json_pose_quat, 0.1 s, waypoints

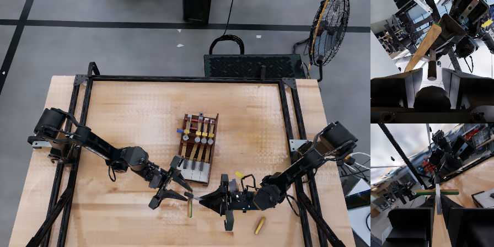R -186 -52 173, 1 100 -4, 87 -3 -49, 8. L -171 0 194, -51 -86 4, 79 -45 42, 26. Camera -321 20 1040, 42 -1 -91, 1 -100 2
{"right": {"position": [-0.186, -0.052, 0.173], "rotation": [0.597, -0.623, -0.360, -0.355], "gripper": 0.008}, "left": {"position": [-0.171, 0.000, 0.194], "rotation": [0.484, 0.661, 0.204, -0.536], "gripper": 0.026}}

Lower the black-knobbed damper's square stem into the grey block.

{"right": {"position": [-0.186, -0.053, 0.173], "rotation": [0.596, -0.628, -0.358, -0.351], "gripper": 0.000}, "left": {"rotation": [0.486, 0.660, 0.205, -0.535], "gripper": 0.027}}
